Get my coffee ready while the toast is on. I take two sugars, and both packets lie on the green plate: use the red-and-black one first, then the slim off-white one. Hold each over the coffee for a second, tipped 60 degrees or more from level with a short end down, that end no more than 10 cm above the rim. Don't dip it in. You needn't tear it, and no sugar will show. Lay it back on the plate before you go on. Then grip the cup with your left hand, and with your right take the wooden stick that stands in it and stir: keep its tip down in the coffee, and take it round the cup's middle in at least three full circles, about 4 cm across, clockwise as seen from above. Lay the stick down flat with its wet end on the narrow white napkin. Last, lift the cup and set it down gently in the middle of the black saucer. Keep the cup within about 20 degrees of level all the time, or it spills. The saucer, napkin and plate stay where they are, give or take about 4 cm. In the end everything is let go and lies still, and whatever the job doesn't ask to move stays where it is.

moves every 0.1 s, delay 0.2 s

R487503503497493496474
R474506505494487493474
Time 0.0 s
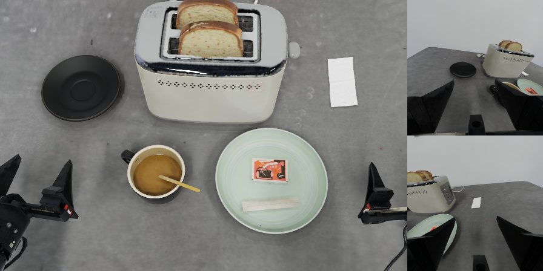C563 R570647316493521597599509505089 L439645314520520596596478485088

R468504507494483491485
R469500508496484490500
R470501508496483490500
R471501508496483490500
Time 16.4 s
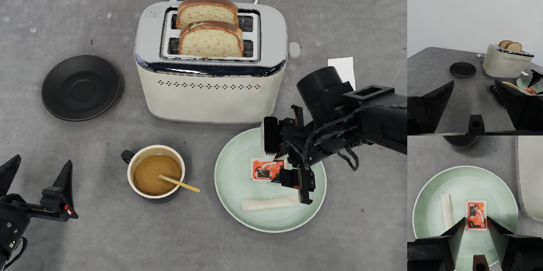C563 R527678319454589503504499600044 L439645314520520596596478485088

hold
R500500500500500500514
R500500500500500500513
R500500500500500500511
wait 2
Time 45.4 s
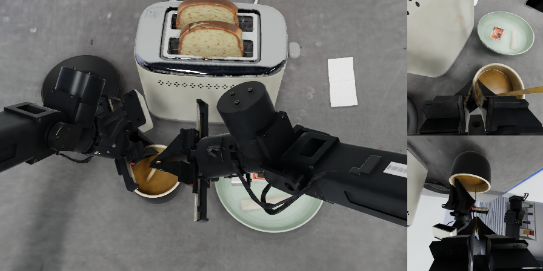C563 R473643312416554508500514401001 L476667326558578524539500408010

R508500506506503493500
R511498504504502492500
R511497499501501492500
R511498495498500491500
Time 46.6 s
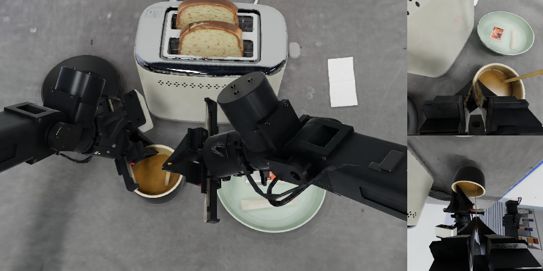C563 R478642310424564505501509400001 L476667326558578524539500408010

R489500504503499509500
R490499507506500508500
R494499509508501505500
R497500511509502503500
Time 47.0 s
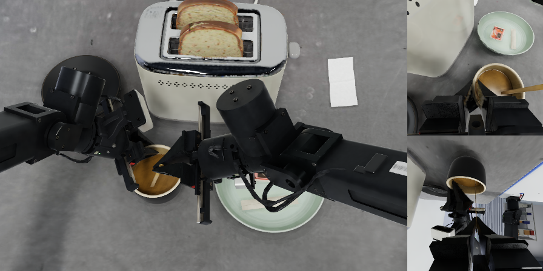C563 R474643310418556505501510400001 L476667326558578524539500408010

R502500511509502499500
R505500509509502496500
R509499506506502493500
R510498504504502492500
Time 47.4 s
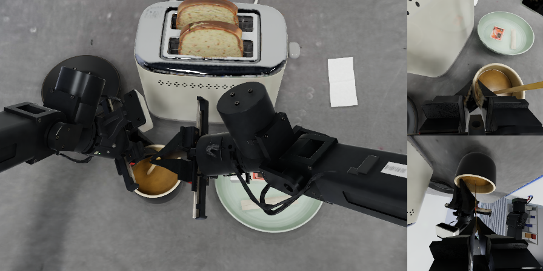C563 R474643314417554512498519402001 L476667326558578524539500408010

R511498499500501492500
R511499495498501491500
R509498492495500493500
R507498490493499495500
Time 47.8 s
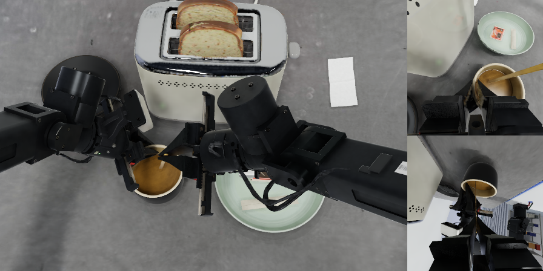C563 R477643315423562515498521402001 L476667326558578524539500408010

R503499488492498499500
R499499487491497502500
R494498490492497505500
R492499492494497507500
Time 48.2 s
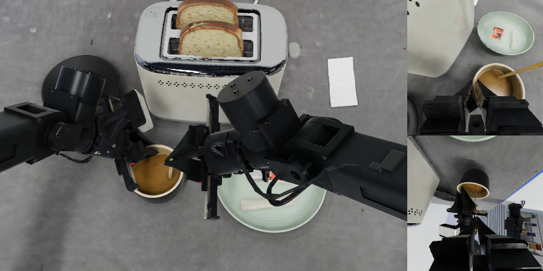C563 R479643312426566510499514401001 L476667326558578524539500408010

R489500496497498509500
R488501499500499510500
R489500504503499509500
R491499507506500508500
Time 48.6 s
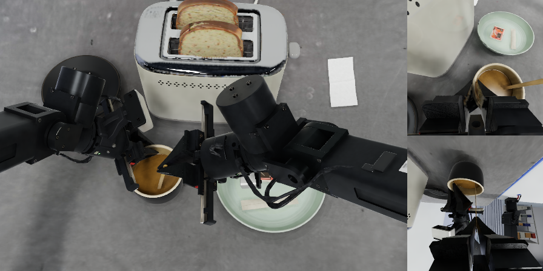C563 R476643309420560504501508400001 L476667326558578524539500408010

R494499509508501505500
R497500510509501503500
R502500511509502499500
R505500509509502496500
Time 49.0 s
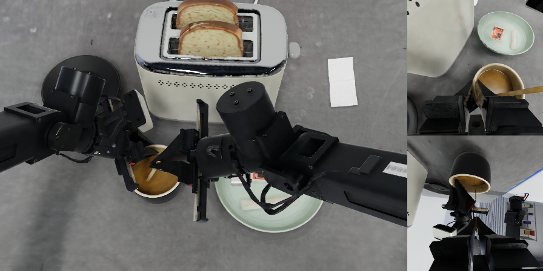C563 R473643312416554508499514401001 L476667326558578524539500408010

R509500506506502493500
R510498504504502492500
R511498499501502492500
R511498496498501492500
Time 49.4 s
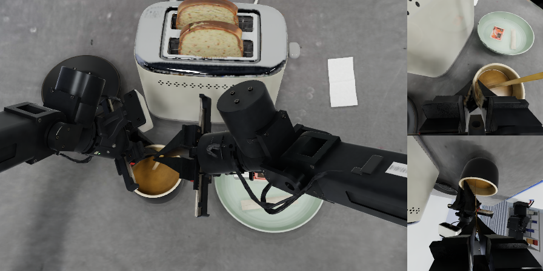C563 R475643315420558515498522402001 L476667326558578524539500408010

R509498492495500493500
R507498490493499495500
R503499488491498499500
R499499487491497502500
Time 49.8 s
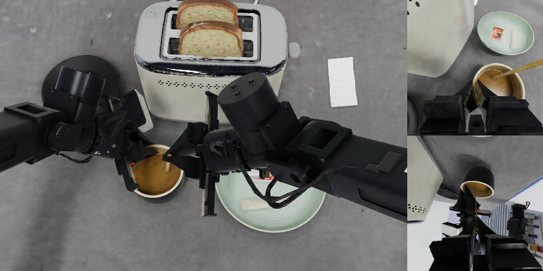C563 R479642314425565514498519402001 L476667326558578524539500408010

R494499489492497505500
R491499492494497507500
R489500496497498509500
R489500500500498510500
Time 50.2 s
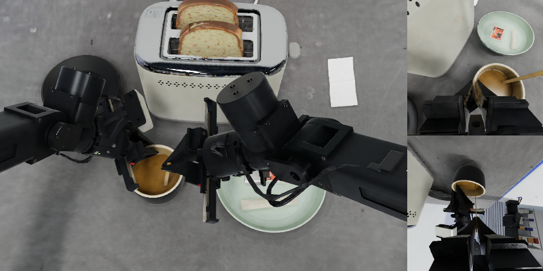C563 R478642310424564506500509400001 L476667326558578524539500408010

R489500504504499509500
R490500506506500508500
R494499509508501505500
R498499512509502503500
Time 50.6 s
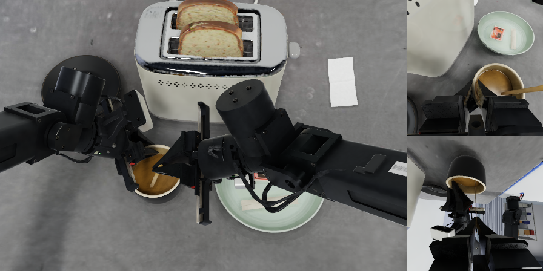C563 R474643310417556505501510400001 L476667326558578524539500408010

R502500511509502499500
R505501509509502496500
R508497505505502493500
R509490502502502493500
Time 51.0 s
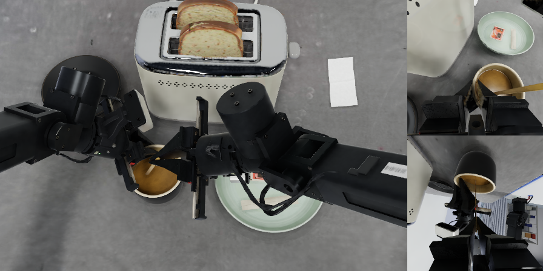C563 R473643314417554512498519402001 L476667326558578524539500408010

R508479498499500495500
R506473495497499496500
R504467494497499497500
R502465494497499499500
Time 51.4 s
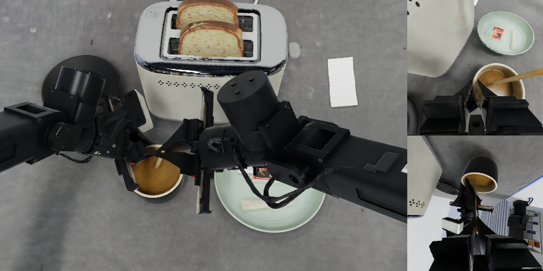C563 R476638315421560515497521402001 L476667326558578524539500408010

R502479495
R501493496
R501501497
hold
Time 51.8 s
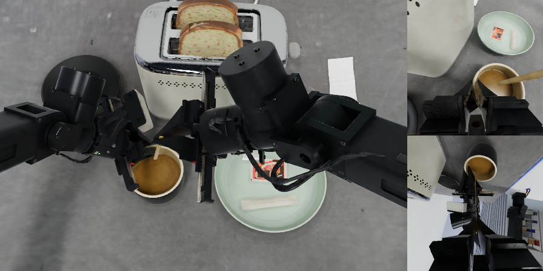C563 R477627314422561513498519402001 L476667326558578524539500408010

hold
hold
hold
hold
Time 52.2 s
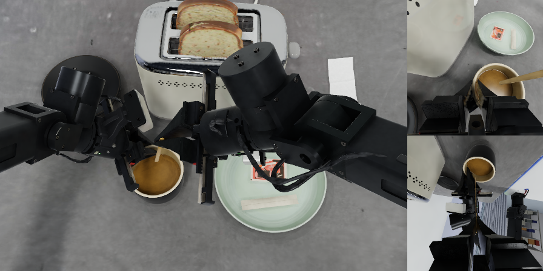C563 R477628314422561513498518402001 L476667326558578524539500408010

hold
R514498499505496495500
R527496498509492490500
R535499499513489486500
R536504499514488485500
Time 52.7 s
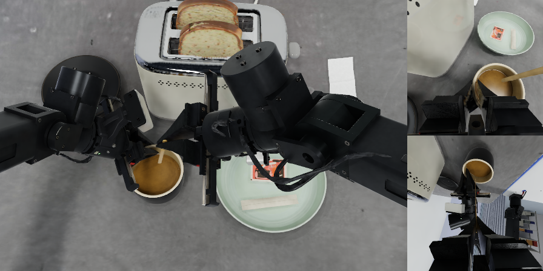C563 R480627313424563512502520402001 L476667326558578524539500408010

R536509500514487485500
R536509502514488485500
R535510503514488485500
R534511503514488485500
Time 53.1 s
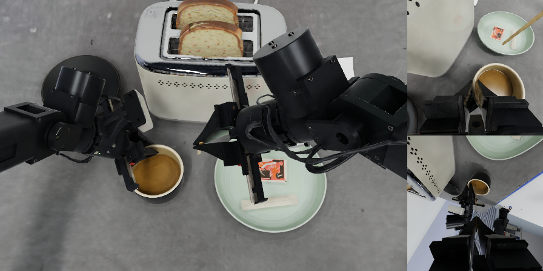C563 R492628312433573512520533408001 L476667326558578524539500408010

R534512505515487485500
R535513506515487485500
R536515506515488484500
R536516506514488484500
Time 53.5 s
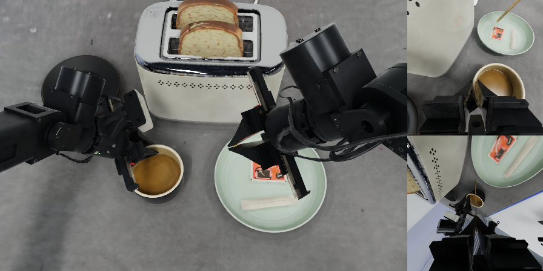C563 R504632313444582515539542418001 L476667326558578524539500408010

R535516508514488484500
R536517509514488485500
R535518510515487485500
R535518511515487485500
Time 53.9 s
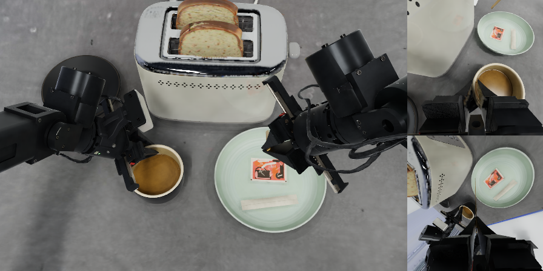C563 R517638315457588522558545432001 L476667326558578524539500408010

R534517513515488485500
R534516515514489486500
R533516516514489486500
R532516516514489486500
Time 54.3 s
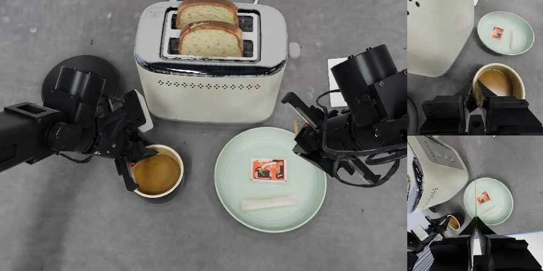C563 R530646317468590530574543448001 L476667326558578524539500408010

R532517516514488486500
R531517517514488487500
R530517518514489487500
R529516518514489487500
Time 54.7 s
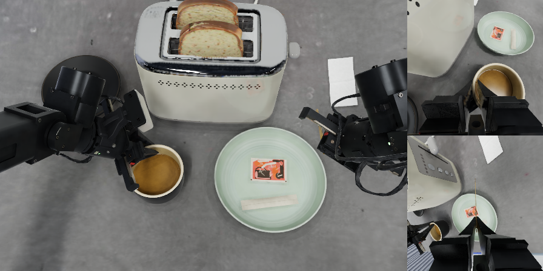C563 R542653322478589539586537464001 L476667326558578524539500408010

R527516518514489486500
R526515517514489487500
R523514516513490487500
R522514516513490488500
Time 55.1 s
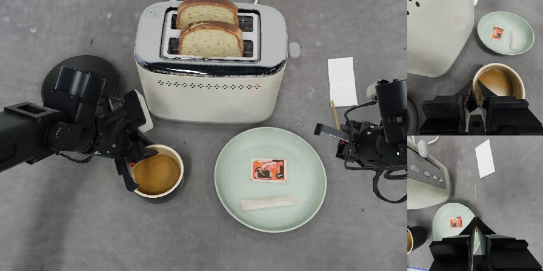C563 R553661327485586549594527481001 L476667326558578524539500408010

R520513515512491489500
R518512514512491489500
R516511513511492489500
R515510512511492490500
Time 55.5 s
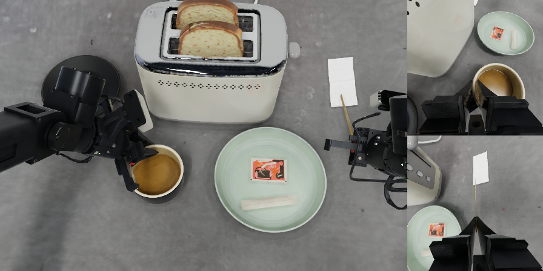C563 R561668330490581558599516494001 L476667326558578524539500408010

R513508511510493491500
R511507510510493492500
R509506510509494493500
R508505509508495494500
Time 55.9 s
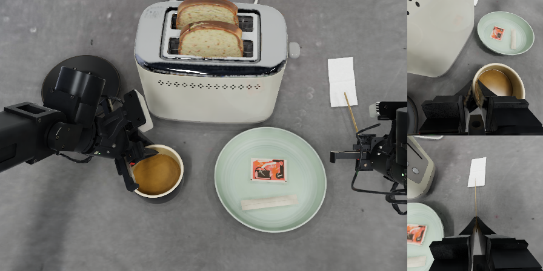C563 R566673333493576565600505504001 L476667326558578524539500408010

R505501507505497496500
R503501506503498498500
R503503505
R503503505
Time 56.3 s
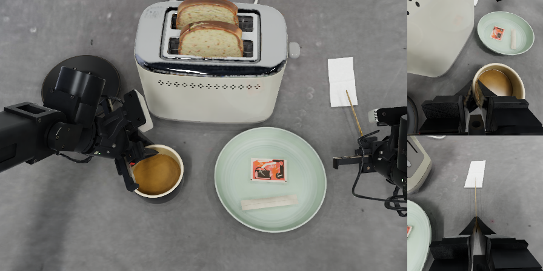C563 R569676335495572569600499509001 L476667326558578524539500408010

R502503504
R501505504
R501505503
R501502503
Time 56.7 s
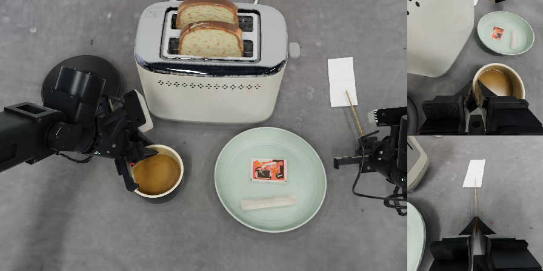C563 R570678336494572569600498510001 L476667326558578524539500408010

hold
hold
hold
hold
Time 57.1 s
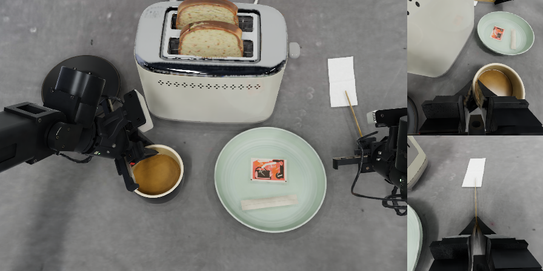C563 R570679337494572570599498510001 L476667326558578524539500408010

R500499501501500500524
R500499501501500500524
R500499500501500500517
hold
hold
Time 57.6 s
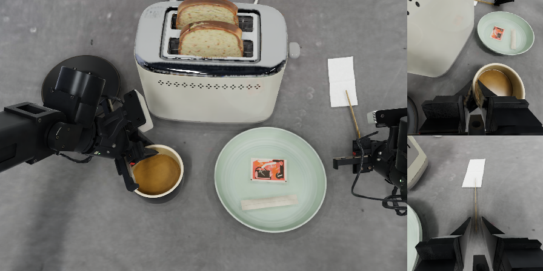C563 R570679337494571570599498510023 L476667326558578524539500408010

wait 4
R500491499
R501482497
R501472494 L500497500
R501468491 L500494500
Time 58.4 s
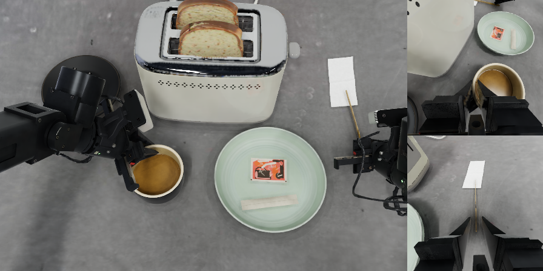C563 R570676337494570571599498510024 L476667326558578525539500408010

R500472491 L499492500
R501473489497500500500 L498486502
R501471487497500500500 L498479504
R501472489 L500477506502500498491
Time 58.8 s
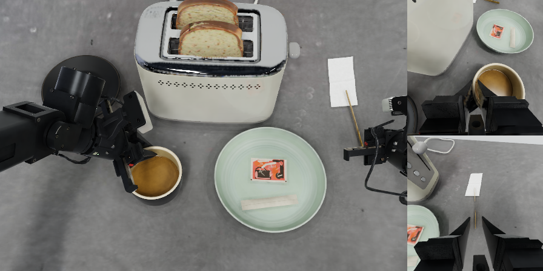C563 R570664335495569572599498510024 L475667325556579523539499408010

R500487493 L492476511502501497491
R500498496 L482475514502501497491
R500501498 L475476519502501497491
L476479520501502497491
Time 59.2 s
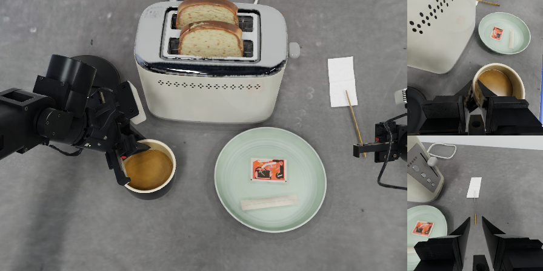C563 R570655332495570571600498510024 L471661327555580524540500408010

L477484523501502496491
L478488524501502496491
L479491527501503496491
L481491528501503496491
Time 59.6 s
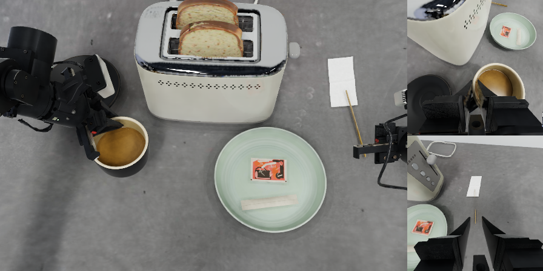C563 R570656332495571570599498510024 L460657335554580525541500409010

L481492528501502496491
L481492527501502495491
L482492527501502495491
L483492525501502496491
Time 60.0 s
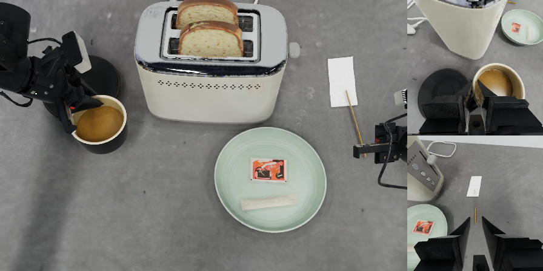C563 R570656332494571570599498510024 L451657346554580524540500408010

L486492523501501496491
L487492522501501495491
L489494521500501495491
L491494521500501495491
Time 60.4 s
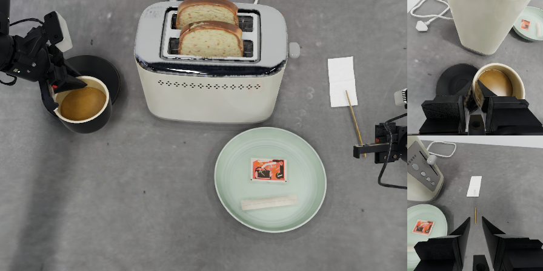C563 R570656332494571570599498510024 L442657356554580524540501408010

L494495519500501496491
L496495518501501495491
L498496516501501495491
L499497515501501495491
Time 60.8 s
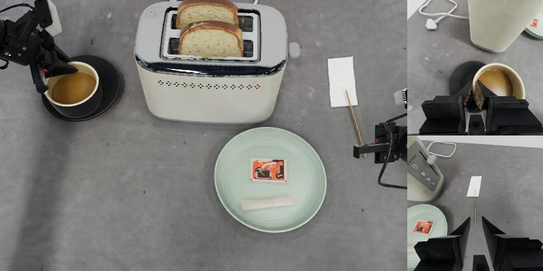C563 R570655332494571570599498510024 L437658365555580524539501408010

L501497513500501496491
L501497511500500495491
L502496506500500495491
L502496505501500496491
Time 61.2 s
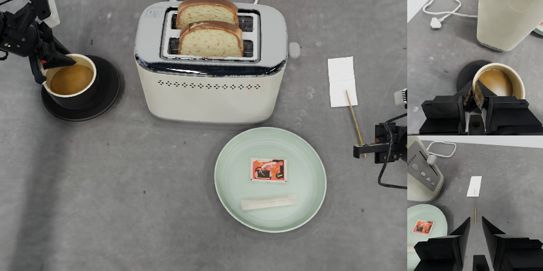C563 R570655332494571570599498510024 L435659370555580524539501408010

L503495506501500496491
L503495507501500496491
L503497505500501496491
L503499505500501496491
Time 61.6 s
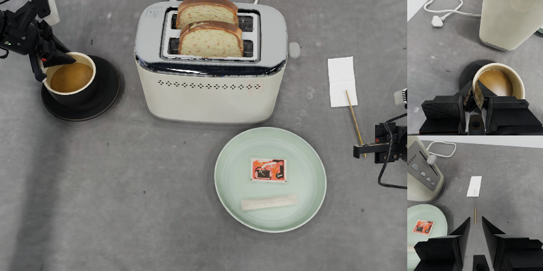C563 R570655332494571570599498510024 L435661372555580524539501408010

L503499504501500496491
L503496502501500496491
L503494501501500496491
L503493501501500496491
